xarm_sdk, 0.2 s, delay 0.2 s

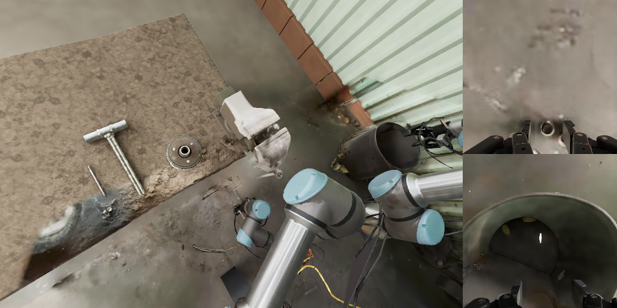R 166 -773 401, 0 0 -100, 98 19 0, 60. L 295 74 15, 0 -1 -100, 0 100 -1, 41. Camera 525 341 1128, 4 -32 -95, -51 -82 26
right.set_servo_cartesian([165.8, -772.6, 400.7, 179.8, -0.2, 100.9])
right.set_gripper_position(579)
left.set_servo_cartesian([295.4, 73.6, 15.4, -179.6, 0.2, -179.9])
left.set_gripper_position(395)

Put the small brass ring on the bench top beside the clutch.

right.set_servo_cartesian([165.9, -772.6, 400.6, 179.7, -0.1, 100.9])
right.set_gripper_position(585)
left.set_servo_cartesian([296.2, 74.5, 14.1, -179.6, 0.2, -179.8])
left.set_gripper_position(1)
